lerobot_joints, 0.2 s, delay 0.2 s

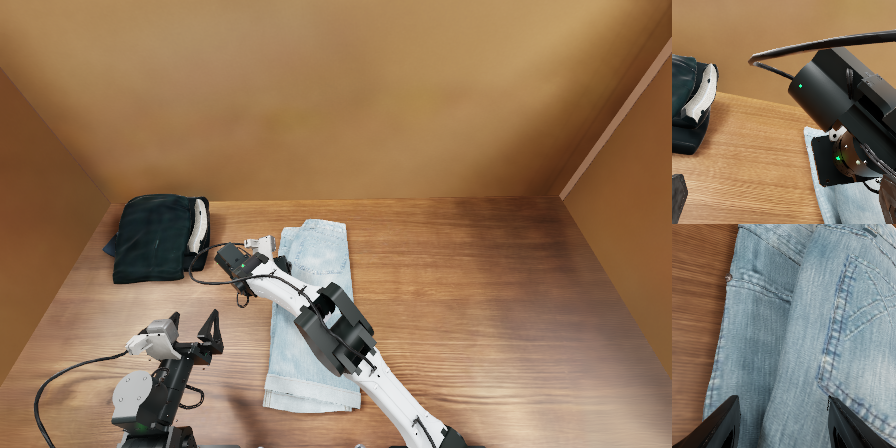R joints 49 148 125 -47 42 30, 450 106 60, 68 -23 -70, 5 -93 36, 43. L joints 4 0 1 -3 8 -13, 242 245 198, 100 -7 -4, -5 -97 24, 93. Camera -41 -67 838, 64 2 -77, 1 -100 -3
{"right_j1.pos": 49.3, "right_j2.pos": 147.8, "right_j3.pos": 125.4, "right_j4.pos": -46.9, "right_j5.pos": 42.0, "right_j6.pos": 30.4, "right_grip.pos": 46, "left_j1.pos": 4.3, "left_j2.pos": 0.0, "left_j3.pos": 0.6, "left_j4.pos": -3.0, "left_j5.pos": 8.3, "left_j6.pos": -12.9, "left_grip.pos": 100}

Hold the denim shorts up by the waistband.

{"right_j1.pos": 48.5, "right_j2.pos": 147.9, "right_j3.pos": 125.4, "right_j4.pos": -46.3, "right_j5.pos": 41.2, "right_j6.pos": 29.8, "right_grip.pos": 46, "left_j1.pos": 4.3, "left_j2.pos": 0.0, "left_j3.pos": 0.6, "left_j4.pos": -3.0, "left_j5.pos": 8.3, "left_j6.pos": -12.9, "left_grip.pos": 100}
